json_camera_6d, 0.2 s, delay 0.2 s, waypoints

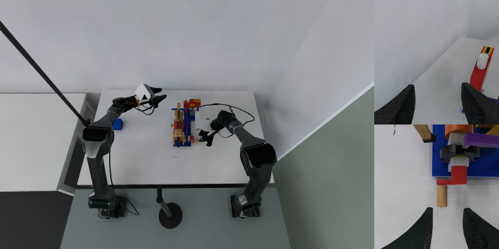R 76 67 999, -44 44 79, 1 -87 49, 33. L -134 -163 1011, 82 -32 47, 53 74 -41, 50. Camera 980, 1 -50 -87
{"right": {"position": [0.076, 0.067, 0.999], "rotation": [-0.900, -0.217, -0.378, 0.006, -0.873, 0.487], "gripper": 0.033}, "left": {"position": [-0.134, -0.163, 1.011], "rotation": [0.215, -0.585, -0.782, 0.526, 0.744, -0.412], "gripper": 0.050}}

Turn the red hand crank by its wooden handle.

{"right": {"position": [0.076, 0.070, 0.997], "rotation": [-0.902, -0.218, -0.373, 0.003, -0.867, 0.498], "gripper": 0.032}, "left": {"position": [-0.134, -0.162, 1.011], "rotation": [0.210, -0.591, -0.779, 0.529, 0.739, -0.418], "gripper": 0.050}}
